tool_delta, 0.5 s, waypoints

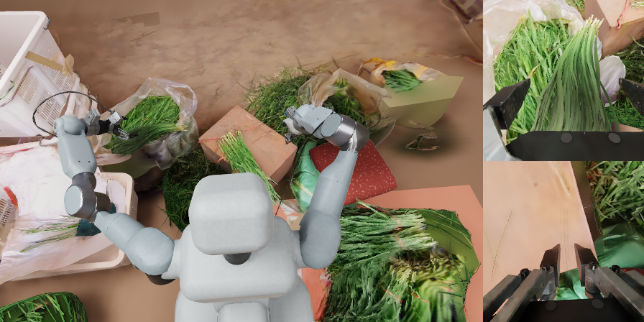R 226 1194 787, -11 98 18, 84 0 54, 19. L -545 1035 782, 49 69 53, 58 19 -79, 101. Camera 1505, -2 87 49, 100 2 0

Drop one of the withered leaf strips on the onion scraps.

R498499537501499499501 L500500500500500500500
